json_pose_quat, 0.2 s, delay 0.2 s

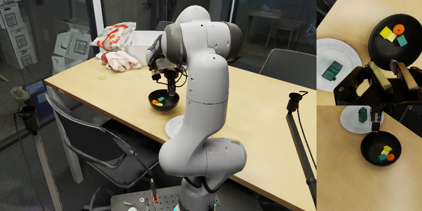R 594 -13 122, 8 -1 -100, 100 -4 9, 43. Camera -515 197 842, 81 -11 -57, -13 -99 -1
{"arm": {"position": [0.594, -0.013, 0.122], "rotation": [0.033, 0.719, 0.694, 0.027], "gripper": 0.043}}

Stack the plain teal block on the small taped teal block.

{"arm": {"position": [0.654, 0.011, 0.116], "rotation": [0.026, 0.632, 0.774, 0.014], "gripper": 0.044}}
